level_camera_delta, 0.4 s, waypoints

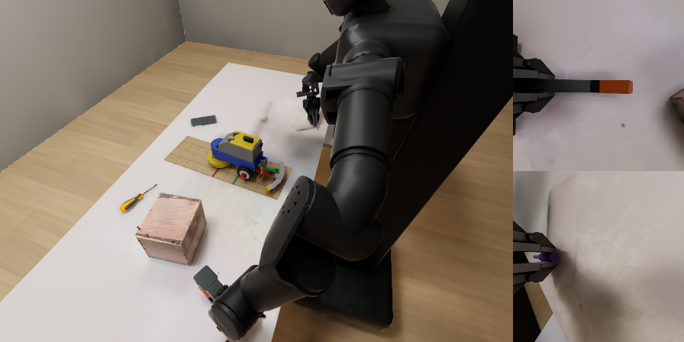R 306 831 1141, 18 86 -47, 94 0 35, 14. L -73 830 206, -15 98 14, 68 0 73, 18. Camera 851, 0 73 68, 100 0 0

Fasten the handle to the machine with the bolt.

R500495500501500500486 L499494500500500500482
